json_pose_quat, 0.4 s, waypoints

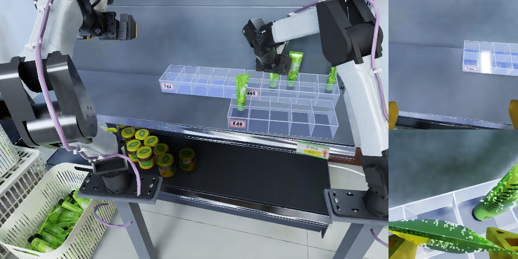R 500 -114 537, 64 -32 -69, -40 -92 6, 55. L 278 356 763, 84 0 -54, 0 -100 -1, 93. Camera -416 1 1016, 75 17 -64, 16 -98 -8
{"right": {"position": [0.500, -0.114, 0.537], "rotation": [0.106, 0.903, -0.176, 0.378], "gripper": 0.055}, "left": {"position": [0.278, 0.356, 0.763], "rotation": [0.004, -0.878, 0.005, -0.479], "gripper": 0.093}}

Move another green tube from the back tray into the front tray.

{"right": {"position": [0.508, -0.111, 0.538], "rotation": [0.090, 0.898, -0.182, 0.391], "gripper": 0.056}, "left": {"position": [0.278, 0.356, 0.764], "rotation": [0.004, -0.877, 0.005, -0.480]}}
